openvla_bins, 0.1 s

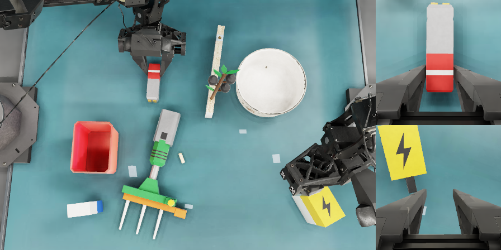R 231 118 622, -7 60 80, -93 25 -27, 30. L -82 -136 810, -5 70 72, -100 -5 -2, 28. Camera 791, 0 -20 -98

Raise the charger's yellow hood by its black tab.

130 127 130 120 134 119 120 128 128 128 128 128 128 62
